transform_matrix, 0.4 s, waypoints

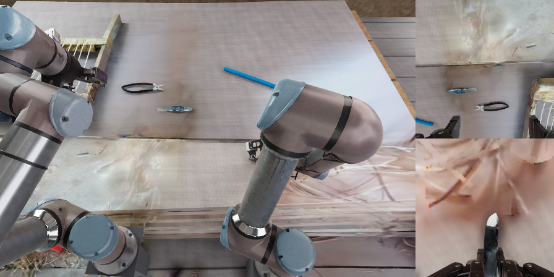R 433 -256 32, 5 12 -99, -91 41 0, 19. L 377 340 526, 47 0 -88, -1 100 0, 88. Camera -140 -29 1063, 55 2 -84, 6 -100 2
right matrix: -0.406 -0.912 0.054 0.433 -0.904 0.410 0.123 -0.256 -0.134 0.001 -0.991 0.032; gripper: 0.019
left matrix: -0.882 -0.005 0.472 0.377 -0.005 1.000 0.002 0.340 -0.472 0.000 -0.882 0.526; gripper: 0.088

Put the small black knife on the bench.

right matrix: -0.404 -0.913 0.053 0.432 -0.904 0.407 0.127 -0.255 -0.137 0.003 -0.991 0.032; gripper: 0.048
